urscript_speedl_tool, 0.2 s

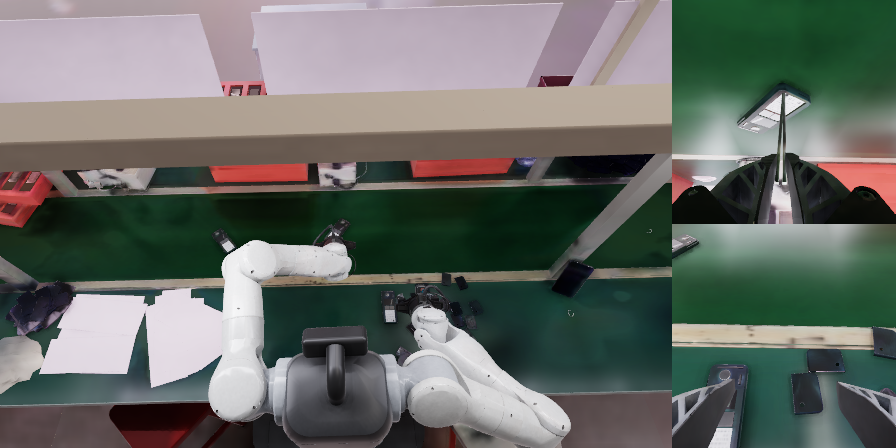R 229 1248 523, -3 71 70, 100 0 4, 71. L -35 1246 754, -5 69 73, -100 0 -7, 6. Camera 1354, -2 84 55, 100 2 0

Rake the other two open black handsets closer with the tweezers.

speedl(in_tool([0.000, 0.000, 0.000, 0.00, 0.00, 0.00]), a=5) # right
rq_move(26) # right
speedl(in_tool([0.031, -0.005, -0.027, -0.07, 0.06, -0.08]), a=5) # left
rq_move(255) # left
